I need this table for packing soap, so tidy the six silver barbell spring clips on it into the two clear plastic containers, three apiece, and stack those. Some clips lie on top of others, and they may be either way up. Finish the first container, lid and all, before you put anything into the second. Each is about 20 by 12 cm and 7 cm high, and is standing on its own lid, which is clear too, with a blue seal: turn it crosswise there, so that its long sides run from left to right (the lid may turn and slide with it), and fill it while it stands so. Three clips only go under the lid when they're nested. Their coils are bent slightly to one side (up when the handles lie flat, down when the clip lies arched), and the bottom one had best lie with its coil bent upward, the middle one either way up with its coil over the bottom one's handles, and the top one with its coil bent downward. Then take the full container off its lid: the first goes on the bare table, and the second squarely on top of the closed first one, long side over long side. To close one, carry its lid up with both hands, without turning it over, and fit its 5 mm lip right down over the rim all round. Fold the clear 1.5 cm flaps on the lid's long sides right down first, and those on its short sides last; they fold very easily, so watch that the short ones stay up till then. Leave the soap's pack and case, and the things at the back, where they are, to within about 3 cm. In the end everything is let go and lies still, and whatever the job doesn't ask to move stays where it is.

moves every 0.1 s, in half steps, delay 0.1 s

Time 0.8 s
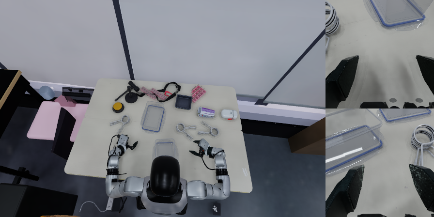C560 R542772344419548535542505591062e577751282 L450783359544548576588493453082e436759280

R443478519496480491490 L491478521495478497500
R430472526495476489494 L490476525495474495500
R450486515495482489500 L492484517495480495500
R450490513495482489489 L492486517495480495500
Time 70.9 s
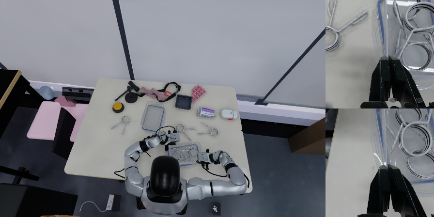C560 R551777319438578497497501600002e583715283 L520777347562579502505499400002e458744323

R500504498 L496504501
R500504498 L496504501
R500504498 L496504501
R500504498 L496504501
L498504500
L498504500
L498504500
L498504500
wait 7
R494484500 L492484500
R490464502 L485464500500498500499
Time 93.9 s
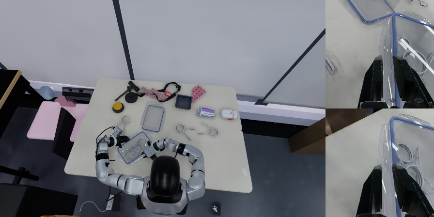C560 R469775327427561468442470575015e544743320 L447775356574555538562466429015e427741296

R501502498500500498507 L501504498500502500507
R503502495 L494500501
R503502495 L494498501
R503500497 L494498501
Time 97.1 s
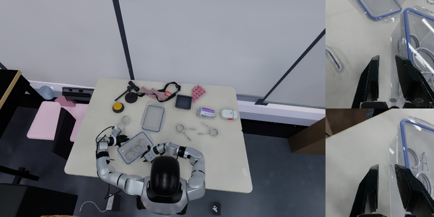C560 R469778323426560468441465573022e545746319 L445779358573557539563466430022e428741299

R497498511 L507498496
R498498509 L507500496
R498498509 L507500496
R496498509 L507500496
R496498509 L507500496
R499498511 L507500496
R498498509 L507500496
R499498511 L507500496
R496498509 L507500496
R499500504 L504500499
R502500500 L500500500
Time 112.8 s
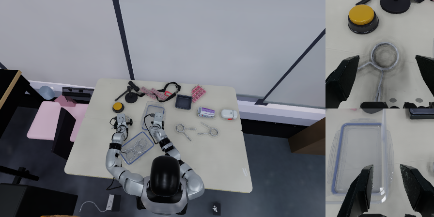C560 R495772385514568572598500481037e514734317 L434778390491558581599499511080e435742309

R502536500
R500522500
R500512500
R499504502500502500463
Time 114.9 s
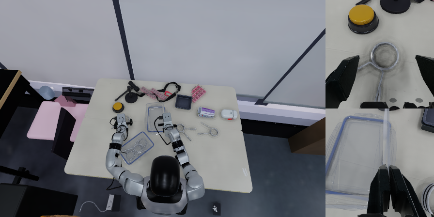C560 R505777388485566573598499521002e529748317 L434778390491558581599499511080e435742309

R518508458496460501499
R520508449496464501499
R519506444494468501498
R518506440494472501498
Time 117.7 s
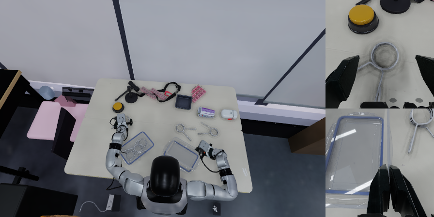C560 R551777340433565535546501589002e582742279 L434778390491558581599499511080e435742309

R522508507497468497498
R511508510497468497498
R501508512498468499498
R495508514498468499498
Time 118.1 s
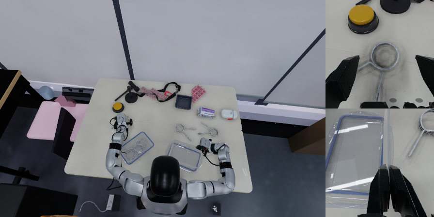C560 R552777343427566519525500597002e580742288 L434778390491558581599499511080e435742309

R490508511498470499498
R492508508498476499498e486490543
R493508506498480499498e489486536
R500508500496490499498
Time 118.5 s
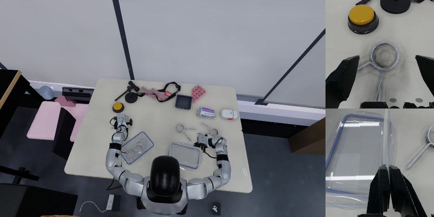C560 R548777346426567505506499600002e577743297 L434778390491558581599499511080e435742309

R498508499496492501498
R494506500497492503498
R490506502497490503498
R493506504499490502498e489490523
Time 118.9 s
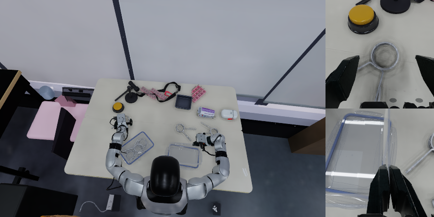C560 R547777347426567498498500600002e575741301 L434778390491558581599499511080e435742309

R493506504498490500498e489488523
R498506500497494503498
R501506498
R503506497497502503528
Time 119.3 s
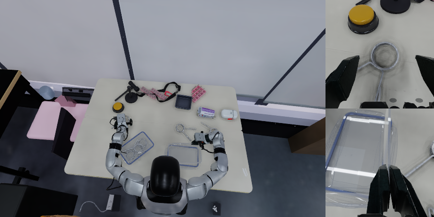C560 R545777348427568493490500600002e573740305 L434778390491558581599499511080e435742309

R503506497497504503528
R502502500499506502521
R504496501501506504505
R503494503501504504500
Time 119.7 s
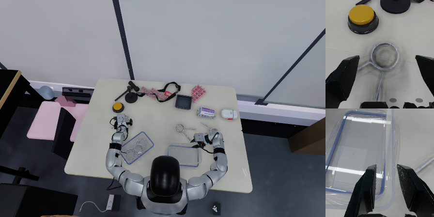C560 R545779347427568491490502599029e573740305 L434778390491558581599499511080e435742309

R501492506
R501494504
R497494503
R498496500
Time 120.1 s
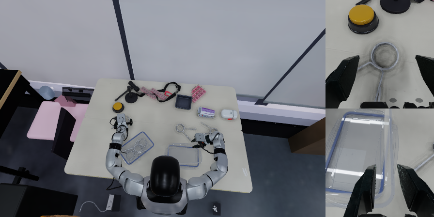C560 R546779348426567493492502600029e573740305 L434778390491558581599499511080e435742309

hold
hold
hold
hold
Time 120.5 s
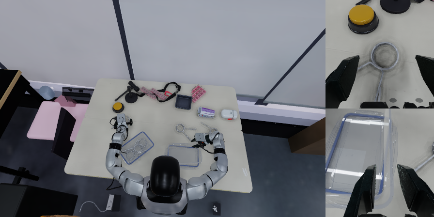C560 R545778348426567493491501600029e573739305 L434778390491558581599499511080e435742309

R500476500 L498500500499510511500
R500452500 L498500500497520519500
R498442509500510498500 L494502500497528530500
R492446518497518497500 L491504498498528532500
R488462532496530493500 L493504498499518521500
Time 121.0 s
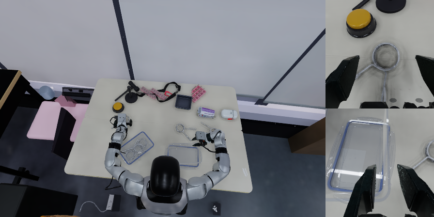C560 R546771348427568495494502600029e575736304 L434777390495558582600510500080e434741309

R486474543493538489500e504462507 L496502499501508510500
R487492547491542488500e497468513 L498500500
R491506544485544489500
R490522540483544490500
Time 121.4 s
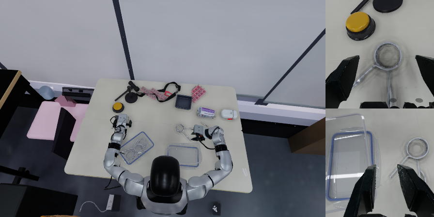C560 R543765356431572508515504599029e575731306 L434777390496557582599515494080e434740309

R491522544485544489500
R492528541485544489500
R493534539485544491500
R500526525490530494500
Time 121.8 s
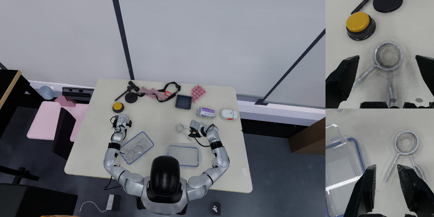C560 R541769363438576518540510591029e572730310 L434777390496557582598516494080e434740309

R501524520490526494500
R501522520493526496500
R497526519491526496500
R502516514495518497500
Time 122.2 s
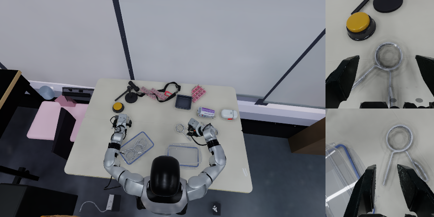C560 R540773366443579523554515583029e570732312 L434777390496557582598516494080e434740309

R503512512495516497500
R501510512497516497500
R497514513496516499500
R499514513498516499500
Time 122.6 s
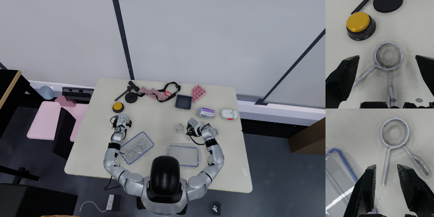C560 R540776368447581525562517576029e568733313 L434777390496557582598516494080e434740309

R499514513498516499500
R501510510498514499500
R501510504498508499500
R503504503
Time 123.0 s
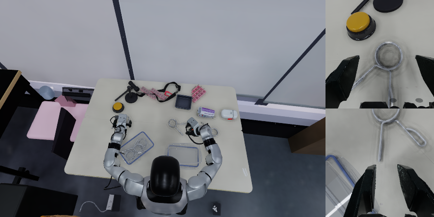C560 R540778369449582528568518571029e566734314 L434777390496557582598516494080e434740309

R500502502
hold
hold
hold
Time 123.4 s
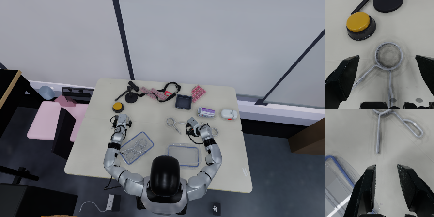C560 R540778369450582528569518570029e566734314 L434777390496557582598516494080e434740309

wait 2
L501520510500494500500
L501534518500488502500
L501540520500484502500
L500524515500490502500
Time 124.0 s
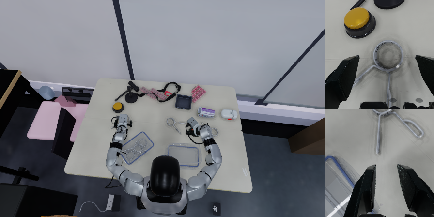C560 R540778369450582528569518570029e566734314 L434781392492557581599516498080e436742311

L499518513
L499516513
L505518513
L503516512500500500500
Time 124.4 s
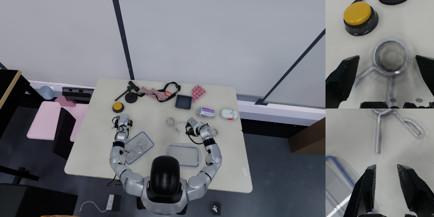C560 R540778369450582528569518570029e566734314 L433785393489557581599517502080e440744313

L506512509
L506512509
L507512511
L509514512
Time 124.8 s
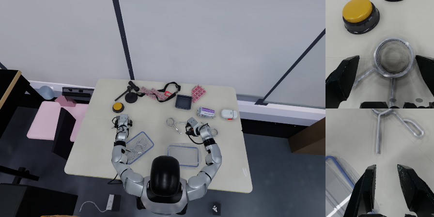C560 R540778369450582528569518570029e566734314 L432787395488557581599517503080e443744315

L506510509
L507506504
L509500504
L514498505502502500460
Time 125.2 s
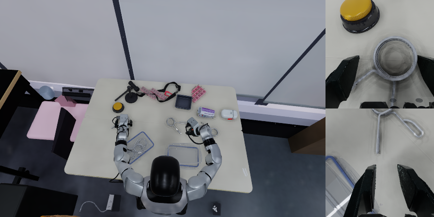C560 R540778369450582528569518570029e566734314 L432789395488557581599517503080e445744317

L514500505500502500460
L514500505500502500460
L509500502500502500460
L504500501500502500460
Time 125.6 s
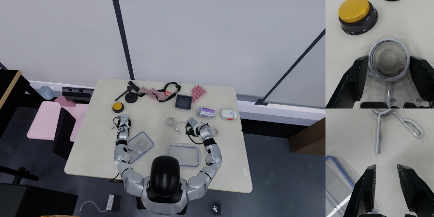C560 R540778369450582528569518570029e566734314 L433789396488557581598517503054e445744317

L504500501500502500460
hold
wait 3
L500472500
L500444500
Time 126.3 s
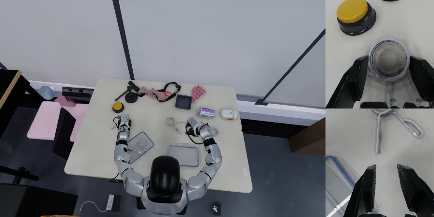C560 R540778370450582528569518570029e566734314 L433789396488557581598518502054e445744317

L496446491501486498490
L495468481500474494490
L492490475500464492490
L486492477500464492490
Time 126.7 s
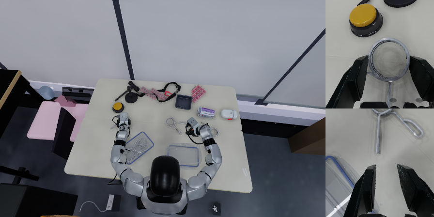C560 R540778370450582528569518570029e566734314 L432783394481558579598517511054e441743314

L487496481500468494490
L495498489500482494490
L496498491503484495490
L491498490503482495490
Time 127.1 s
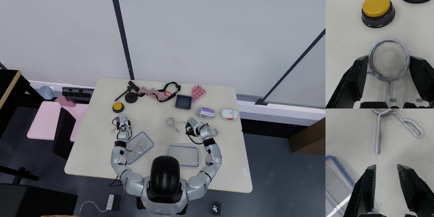C560 R540778370450582528569518570029e566734314 L430783390470559575595515526054e441745313

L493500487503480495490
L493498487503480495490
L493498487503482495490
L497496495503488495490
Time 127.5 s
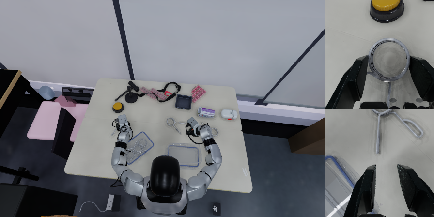C560 R540778370450582528569518570029e566734314 L428784387462560570592514538054e441746313

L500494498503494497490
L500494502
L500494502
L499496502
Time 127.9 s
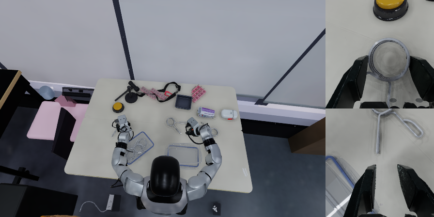C560 R540778370450582528569518570029e566734314 L428784387461560570591513540054e441747312

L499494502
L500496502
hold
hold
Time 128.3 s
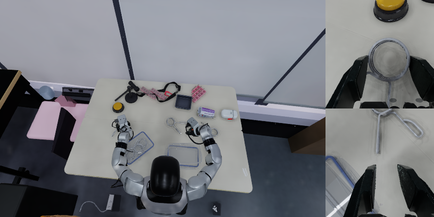C560 R540778370450582528569518570029e566734314 L428783387461560570591512540054e441747312

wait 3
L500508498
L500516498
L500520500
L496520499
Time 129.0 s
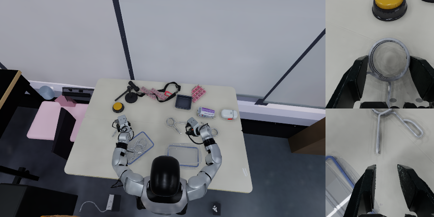C560 R540778370450582528569518570029e566734314 L429785388462560571591510540054e442748312

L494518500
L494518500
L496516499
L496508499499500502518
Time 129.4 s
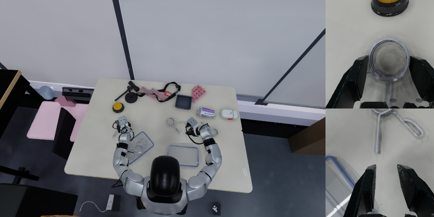C560 R540778370450582528569518570029e566734314 L429788387462560570591510541054e443748312

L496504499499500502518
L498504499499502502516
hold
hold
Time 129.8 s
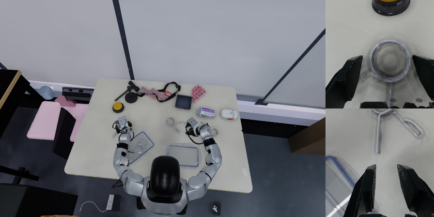C560 R540778370450582528569518570029e566734314 L428788388461560570591511541071e443748312

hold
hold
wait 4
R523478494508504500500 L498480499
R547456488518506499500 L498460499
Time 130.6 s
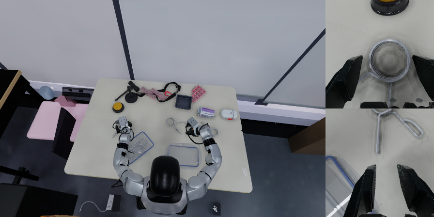C560 R541778369450582529569517570029e567734313 L428788387461559571591512540071e442748312

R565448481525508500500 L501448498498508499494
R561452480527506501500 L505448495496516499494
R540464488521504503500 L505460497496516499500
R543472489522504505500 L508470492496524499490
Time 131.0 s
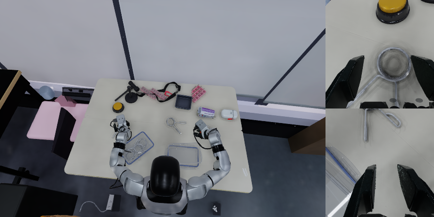C560 R554772366455578543574506567029e576733303 L426780386463560571592516535065e438744311

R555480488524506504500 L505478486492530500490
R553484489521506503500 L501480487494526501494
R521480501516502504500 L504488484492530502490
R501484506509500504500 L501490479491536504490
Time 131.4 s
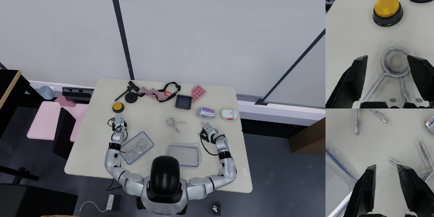C560 R561771363455574550576502565029e580733297 L426777384473562573596518521054e434741308

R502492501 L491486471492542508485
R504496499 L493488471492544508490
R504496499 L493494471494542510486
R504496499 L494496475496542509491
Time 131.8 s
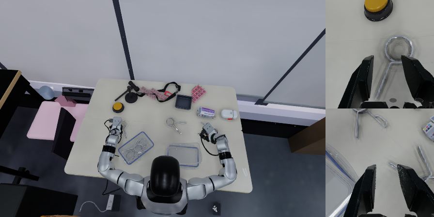C560 R561770364454572552575501566029e580733296 L424775379487566574597523496037e428736303

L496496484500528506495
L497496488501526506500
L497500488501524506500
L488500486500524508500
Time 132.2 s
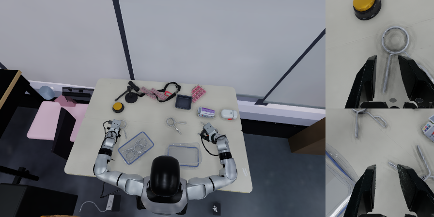C560 R561769364454572552576501565029e581732296 L424776375499567574594526477030e426733299

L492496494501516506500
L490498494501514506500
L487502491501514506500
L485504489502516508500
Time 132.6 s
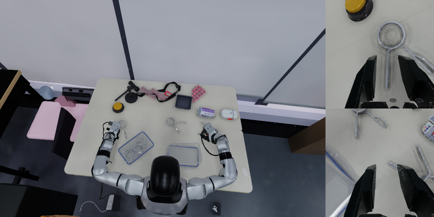C560 R561769364454572553576501565029e581732296 L424777373506568573589529465030e425732297

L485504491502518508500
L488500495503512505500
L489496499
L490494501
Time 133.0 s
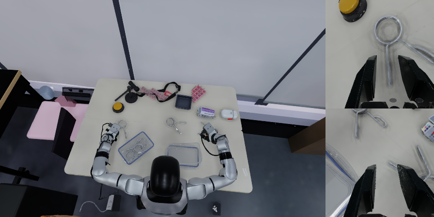C560 R561769364454572553576501565029e581732296 L423779372511568572584532456030e424732296

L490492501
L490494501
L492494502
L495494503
